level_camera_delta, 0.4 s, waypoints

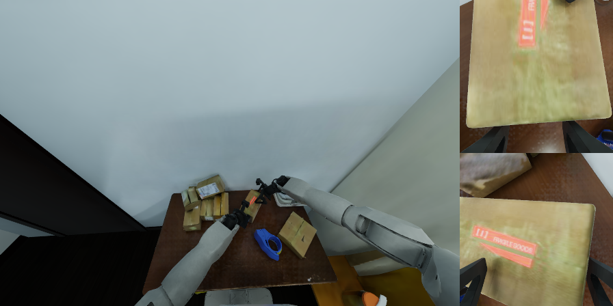R 186 810 442, -65 76 -3, 34 33 88, 89. L 92 839 333, 44 76 47, 81 -11 -58, 47. Base. Camera 932, 0 67 74, 100 0 0

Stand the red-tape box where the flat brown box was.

R492508494496497503499 L492502502501499501501 B500500500
